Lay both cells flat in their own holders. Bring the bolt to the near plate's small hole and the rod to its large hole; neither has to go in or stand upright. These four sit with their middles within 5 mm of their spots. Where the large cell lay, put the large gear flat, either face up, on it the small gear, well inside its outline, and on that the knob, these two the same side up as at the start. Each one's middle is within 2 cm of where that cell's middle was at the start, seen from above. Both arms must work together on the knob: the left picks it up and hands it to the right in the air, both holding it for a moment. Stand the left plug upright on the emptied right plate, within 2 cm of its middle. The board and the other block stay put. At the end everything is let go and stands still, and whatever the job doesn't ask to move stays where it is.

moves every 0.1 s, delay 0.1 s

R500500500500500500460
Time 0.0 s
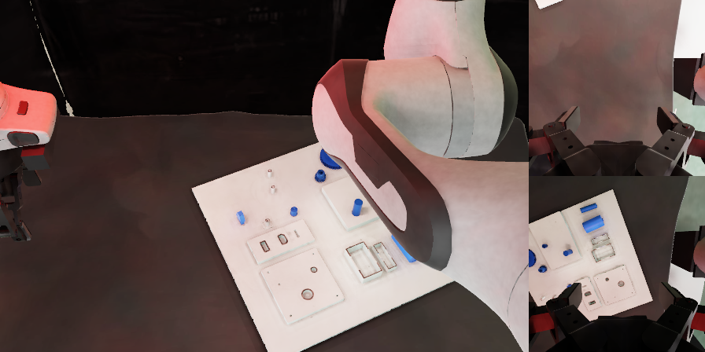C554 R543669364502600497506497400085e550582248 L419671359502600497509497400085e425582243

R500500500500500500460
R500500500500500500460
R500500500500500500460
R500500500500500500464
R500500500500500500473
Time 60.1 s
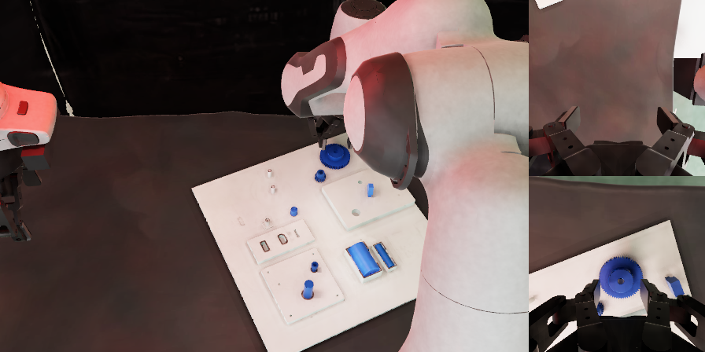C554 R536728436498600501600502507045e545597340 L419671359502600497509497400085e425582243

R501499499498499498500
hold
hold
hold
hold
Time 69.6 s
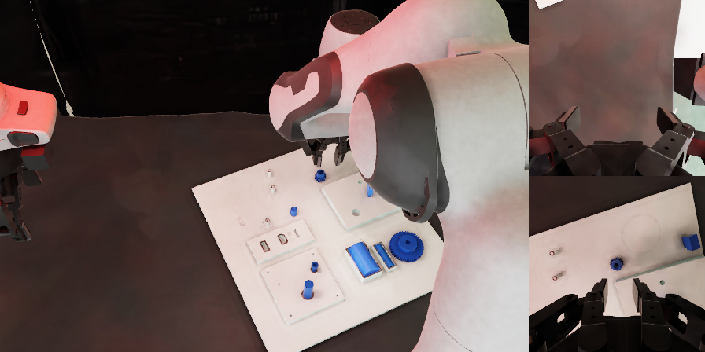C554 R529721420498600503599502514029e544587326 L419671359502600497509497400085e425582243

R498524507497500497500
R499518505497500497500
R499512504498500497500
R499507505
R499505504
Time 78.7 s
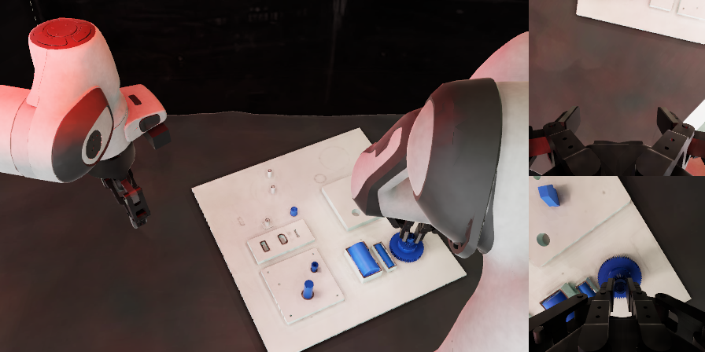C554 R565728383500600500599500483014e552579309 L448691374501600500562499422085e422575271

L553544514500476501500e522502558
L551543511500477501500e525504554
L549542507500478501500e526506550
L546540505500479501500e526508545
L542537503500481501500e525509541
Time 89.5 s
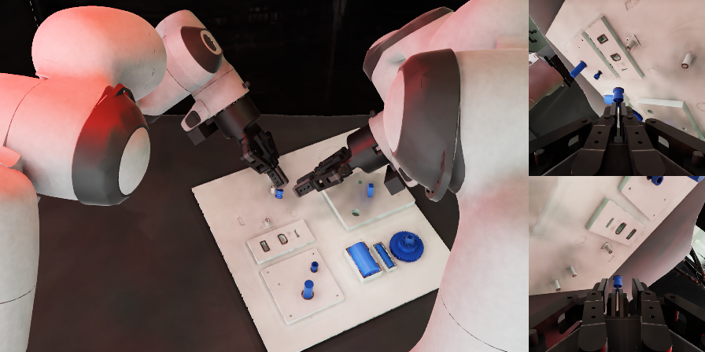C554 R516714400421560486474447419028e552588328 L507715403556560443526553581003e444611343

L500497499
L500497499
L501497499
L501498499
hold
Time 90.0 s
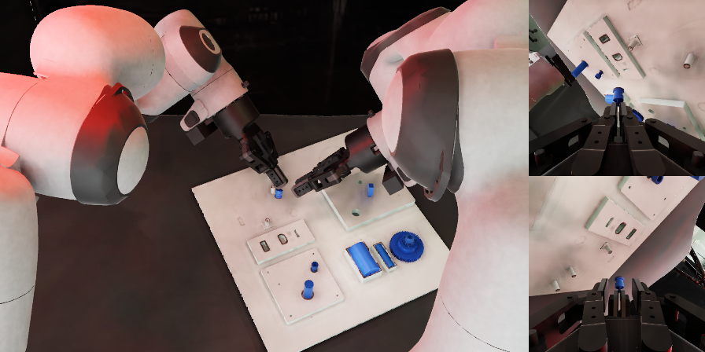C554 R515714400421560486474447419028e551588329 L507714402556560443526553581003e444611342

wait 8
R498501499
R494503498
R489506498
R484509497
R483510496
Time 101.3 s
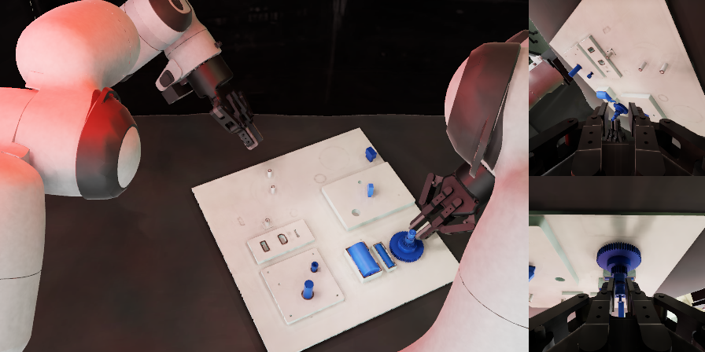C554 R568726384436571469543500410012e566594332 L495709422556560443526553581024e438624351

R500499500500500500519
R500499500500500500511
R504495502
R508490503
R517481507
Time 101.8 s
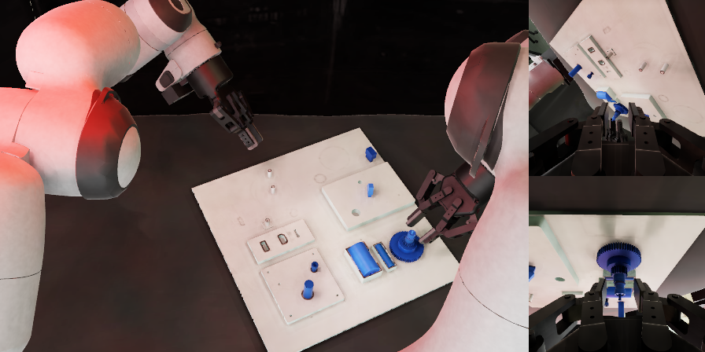C554 R568726384436571469543500410032e566593332 L495709422556560443526553581024e438624351

R525471511
R531463512
R535459511
R531465508
R525471505496499500500
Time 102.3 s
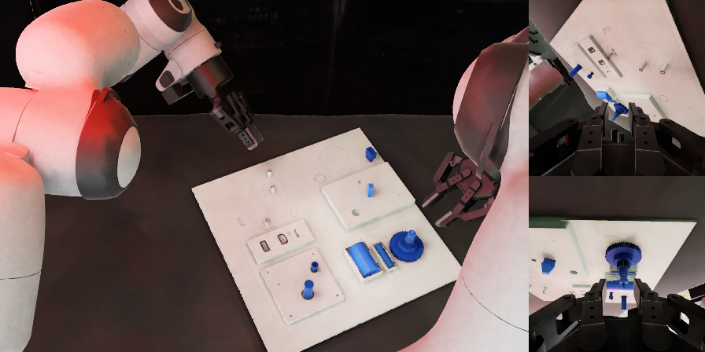C554 R576717389436571473542503409032e568593331 L495709422556560443526553581024e438623351

R516481501496499499500
R509489498495499499500
R505493496495499499500
R504494495495499499500
R504494495495499499500
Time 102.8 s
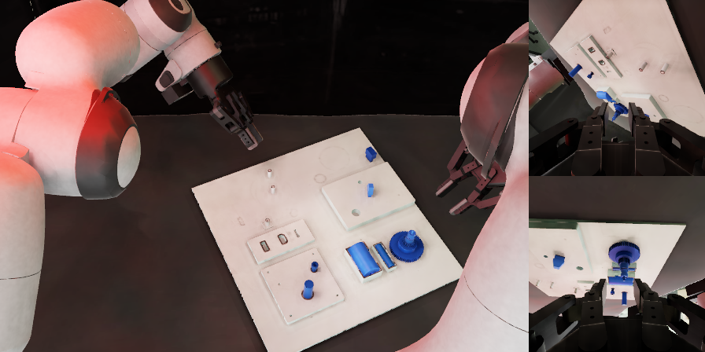C554 R580713391435572474542504409032e569592330 L495709422556560443526553581024e438623351

R504494495495499499500
R504494497496499499500
R503496499
R502498500
hold
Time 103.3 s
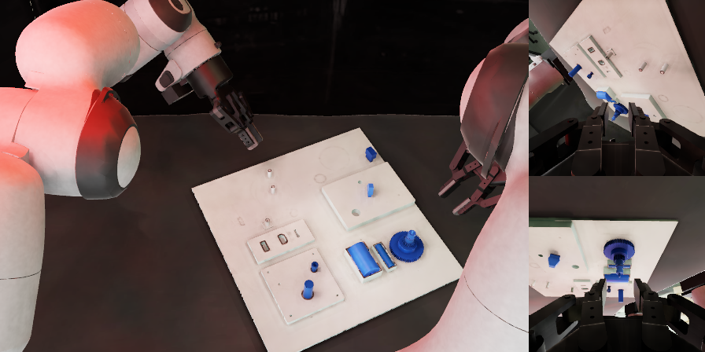C554 R580711390437571470543500410032e569592330 L495709422556560443526553581024e438623351

hold
hold
hold
hold
hold
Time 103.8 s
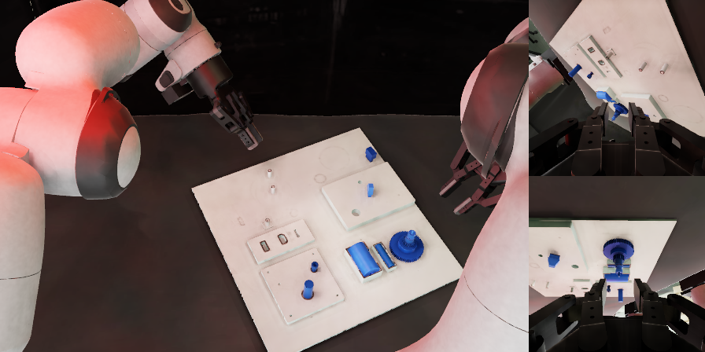C554 R581711390437571470543500410032e569592330 L495709422556560443526553581024e438623351

hold
hold
hold
hold
hold
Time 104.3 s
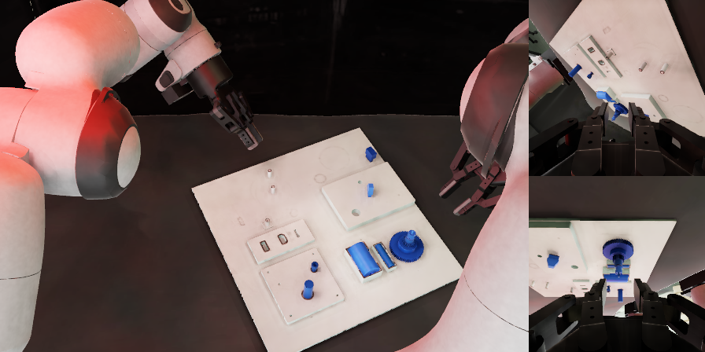C554 R581711390437571470543500410032e569593330 L495709422556560443526553581024e438623351

hold
hold
hold
hold
hold
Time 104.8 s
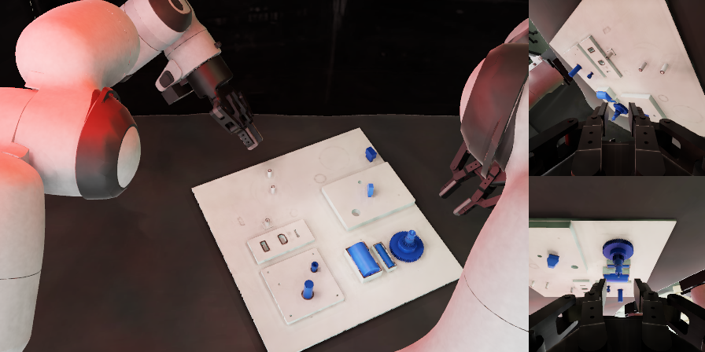C554 R581711390437571470543500410032e569593330 L495709422556560443526553581024e438623351

done
